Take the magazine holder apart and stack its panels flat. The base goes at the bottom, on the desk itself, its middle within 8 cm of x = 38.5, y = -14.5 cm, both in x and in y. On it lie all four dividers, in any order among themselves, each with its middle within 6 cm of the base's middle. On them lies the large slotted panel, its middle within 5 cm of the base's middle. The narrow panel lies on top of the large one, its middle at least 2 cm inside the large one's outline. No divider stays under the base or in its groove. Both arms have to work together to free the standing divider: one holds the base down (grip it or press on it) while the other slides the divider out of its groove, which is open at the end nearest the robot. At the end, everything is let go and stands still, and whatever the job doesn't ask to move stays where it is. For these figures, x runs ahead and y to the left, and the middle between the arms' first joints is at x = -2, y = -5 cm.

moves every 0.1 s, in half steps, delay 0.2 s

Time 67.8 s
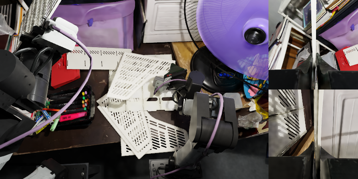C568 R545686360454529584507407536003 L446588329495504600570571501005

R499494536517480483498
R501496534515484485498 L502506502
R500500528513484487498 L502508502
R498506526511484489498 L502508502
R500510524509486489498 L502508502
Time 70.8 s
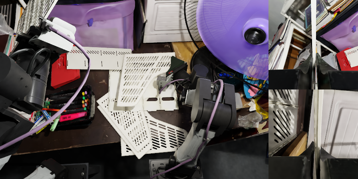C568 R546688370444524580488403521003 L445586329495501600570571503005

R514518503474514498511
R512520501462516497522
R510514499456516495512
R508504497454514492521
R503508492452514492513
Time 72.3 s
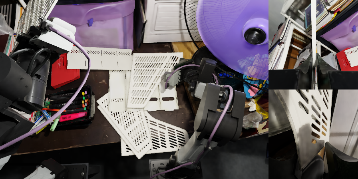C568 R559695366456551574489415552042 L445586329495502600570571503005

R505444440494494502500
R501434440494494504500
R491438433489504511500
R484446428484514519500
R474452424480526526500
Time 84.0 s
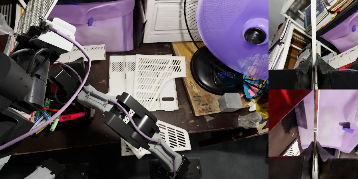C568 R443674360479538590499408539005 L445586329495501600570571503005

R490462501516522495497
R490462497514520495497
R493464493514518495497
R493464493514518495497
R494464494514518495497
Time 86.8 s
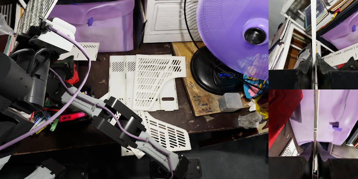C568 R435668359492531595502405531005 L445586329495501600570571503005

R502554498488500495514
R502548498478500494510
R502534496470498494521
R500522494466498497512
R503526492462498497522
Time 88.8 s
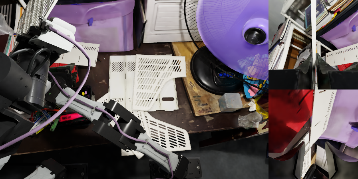C568 R436677350494552585498415552041 L445586329495501600570571503005

R520464476
R522468482
R521470484
R522472482
R521472484
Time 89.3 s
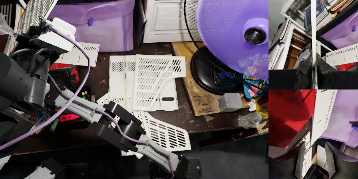C568 R436676347493552585498415552041 L445586329495501600570571503005

R517472485
R511478491
R506494494
R504508496
R502514498
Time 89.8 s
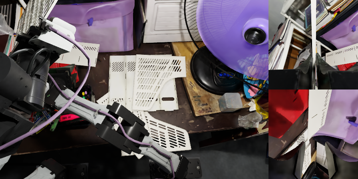C568 R438671346493552585500415553041 L445586329495501600570571503005

R500510500
R496506502
R496506502
R498506502
R496506502
R496504502
R498504502
R498504502
R498504502
R498504502
R498504502
R498504502
R498504502
R498504502
R498504502
R499480488
R500456474
R509436463500500502500
R517418457
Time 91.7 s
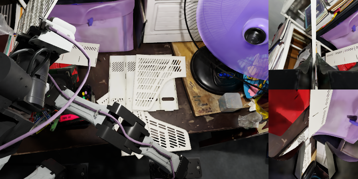C568 R439671345494553584499415553041 L445586329495501600570571503005

R551422464499504510494
R582422472499508518494
R604436478498510520500
R601452486498510524494
R595468494498510528494
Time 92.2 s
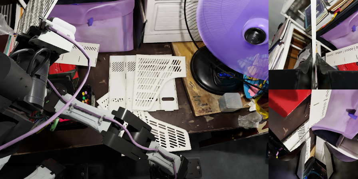C568 R444665337494555583497417555036 L445586329495501600570571503005

R593478495498510528500
R561478495498506526500
R557478494498506528495
R561482495497506532495
R579490494496506530500
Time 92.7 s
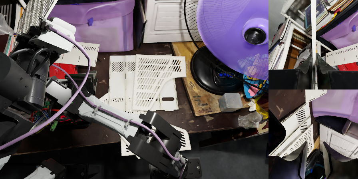C568 R463662335497555583506417555030 L445586329495501600570571503005

R584492501497516532500
R580494504499524534500
R566498503501526534500
R570510504499528534492
R578514508501532534492
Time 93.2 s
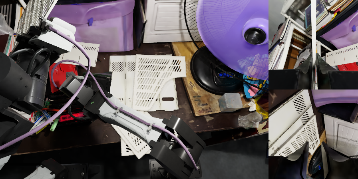C568 R479663335500556583521419555026 L445586329495501600570571503005

R570510508501530532495
R571510510503532532500
R571512510503534534500
R568510507504530530500
R572512508503532532494
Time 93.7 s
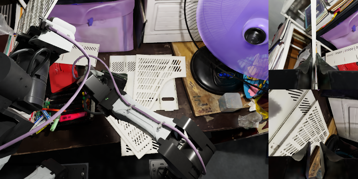C568 R493669337510557581540423549018 L445586329495501600570571503005

R574514508505534533493
R564512507504530530500
R568514507503530532500
R568516507505532533500
R562516505504528530500
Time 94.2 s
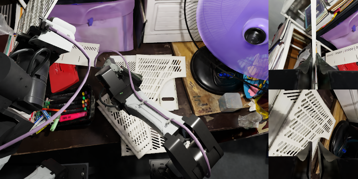C568 R508674339522558578558428537012 L445586329495501600570571503005

R564518507504530530500
R566520507505530533500
R560518505506528531500
R564520507506530531494
R561518511505530533494
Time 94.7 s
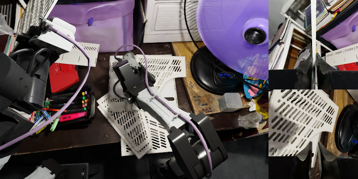C568 R523679342532561573572435522012 L445586329495501600570571503005

R557518511506528531500
R561526515504522526496
R559532521502516522500
R558536523500512520500
R560540531501506516500
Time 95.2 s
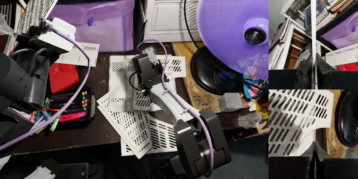C568 R537681345539563567582444505000 L445586329495501600570571503005

R559542537499498512500
R561542543499492510500
R539532533498490506500
R535528535500488506500
R531522539502488506500
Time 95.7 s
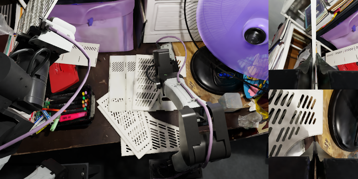C568 R553687351542565563586449496000 L445586329495501600570571503005

R533520541502488506500
R537514541504490504500
R521502540506488504500
R513494541508488505500
R511492537508490505500
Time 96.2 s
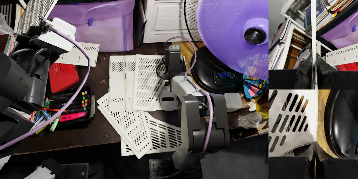C568 R561694354541567561586449498000 L445586329495501600570571503005

R513494533508490505500
R514498529506492504500
R512498527506492504500
R510498529506492504500
R512498529506492506500
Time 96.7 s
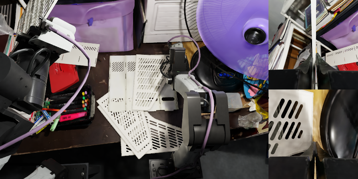C568 R565694356541567562586449499000 L445586329495501600570571503005

R508494527506492506500
R504492524506492504500
R498492522506490504500
R496492522508492505500
R496492522506492504500
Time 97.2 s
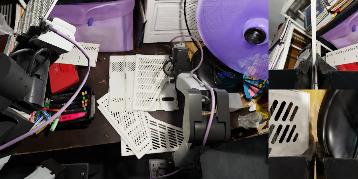C568 R567695357541567562586449499000 L445586329495501600570571503005

R496492520506492504500
R497494516504494504500
R497494512504496502500
R498498506
hold
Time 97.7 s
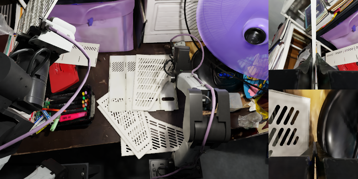C568 R567695360538566564587450500000 L445586329495501600570571503005

hold
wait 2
R504506498
R506512500
R506512500
R508514499
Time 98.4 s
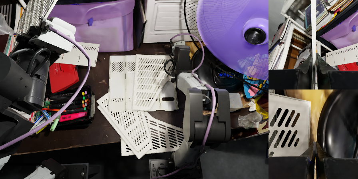C568 R567694360537566565587451501000 L445586329495501600570571503005

R508514501
R508512499
R508516499
R506518496
R504516496
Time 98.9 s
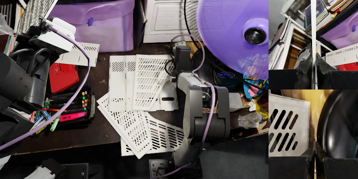C568 R568697361537566565587450500000 L445586329495501600570571503005

R506520494
R506522494
R507520493
R507526491
R500500500500500500500
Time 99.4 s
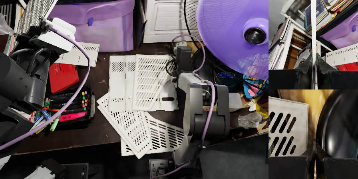C568 R569698363537565567587450499000 L445586329495501600570571503005

R500500500
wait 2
R498508494
R497514492494502502500
R491518491494502502500
R485522489492502501500
R477522486492502501500
